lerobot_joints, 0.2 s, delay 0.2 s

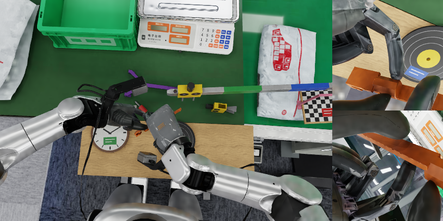R joints -39 -8 80 -100 83 48 25, 337 10 140, 60 -23 -77, 68 64 35, 23, tips 65 140 103, 67 143 131, 26 100 80, 22 99 84, 8 124 87. L joints -45 22 -73 -73 68 -9 32, 320 39 132, -49 -85 -18, -51 11 85, 14, tips 37 -137 103, 22 -133 144, -11 -109 87, -17 -112 85, -26 -133 88. Camera 209 -22 908, 20 2 -98, 9 -100 0
{"right_j1.pos": -38.6, "right_j2.pos": -8.4, "right_j3.pos": 79.9, "right_j4.pos": -99.5, "right_j5.pos": 83.1, "right_j6.pos": 47.6, "right_j7.pos": 24.9, "right_grip.pos": 22, "right_thumb_x.pos": 65.5, "right_thumb_y.pos": 139.5, "right_thumb_z.pos": 102.9, "right_index_x.pos": 66.9, "right_index_y.pos": 142.9, "right_index_z.pos": 131.3, "right_middle_x.pos": 26.0, "right_middle_y.pos": 100.2, "right_middle_z.pos": 80.3, "right_ring_x.pos": 22.4, "right_ring_y.pos": 98.6, "right_ring_z.pos": 83.6, "right_little_x.pos": 8.2, "right_little_y.pos": 123.9, "right_little_z.pos": 87.2, "left_j1.pos": -44.8, "left_j2.pos": 21.5, "left_j3.pos": -72.7, "left_j4.pos": -73.4, "left_j5.pos": 67.7, "left_j6.pos": -9.4, "left_j7.pos": 32.3, "left_grip.pos": 13, "left_thumb_x.pos": 37.4, "left_thumb_y.pos": -137.3, "left_thumb_z.pos": 103.3, "left_index_x.pos": 21.9, "left_index_y.pos": -133.3, "left_index_z.pos": 143.9, "left_middle_x.pos": -11.1, "left_middle_y.pos": -109.1, "left_middle_z.pos": 86.9, "left_ring_x.pos": -17.1, "left_ring_y.pos": -111.6, "left_ring_z.pos": 85.2, "left_little_x.pos": -26.3, "left_little_y.pos": -133.0, "left_little_z.pos": 88.5}

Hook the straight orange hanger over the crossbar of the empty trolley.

{"right_j1.pos": -38.5, "right_j2.pos": -8.8, "right_j3.pos": 80.0, "right_j4.pos": -99.5, "right_j5.pos": 83.1, "right_j6.pos": 47.5, "right_j7.pos": 24.8, "right_grip.pos": 0, "right_thumb_x.pos": 60.3, "right_thumb_y.pos": 146.6, "right_thumb_z.pos": 90.6, "right_index_x.pos": 64.3, "right_index_y.pos": 133.5, "right_index_z.pos": 128.1, "right_middle_x.pos": 26.0, "right_middle_y.pos": 100.2, "right_middle_z.pos": 80.3, "right_ring_x.pos": 22.4, "right_ring_y.pos": 98.6, "right_ring_z.pos": 83.7, "right_little_x.pos": 8.2, "right_little_y.pos": 123.9, "right_little_z.pos": 87.2, "left_j1.pos": -44.9, "left_j2.pos": 21.6, "left_j3.pos": -72.6, "left_j4.pos": -73.4, "left_j5.pos": 67.8, "left_j6.pos": -9.4, "left_j7.pos": 32.1, "left_grip.pos": 0, "left_thumb_x.pos": 37.4, "left_thumb_y.pos": -137.3, "left_thumb_z.pos": 103.5, "left_index_x.pos": 21.9, "left_index_y.pos": -133.2, "left_index_z.pos": 143.9, "left_middle_x.pos": -11.1, "left_middle_y.pos": -109.1, "left_middle_z.pos": 86.9, "left_ring_x.pos": -17.1, "left_ring_y.pos": -111.6, "left_ring_z.pos": 85.2, "left_little_x.pos": -26.3, "left_little_y.pos": -133.0, "left_little_z.pos": 88.5}
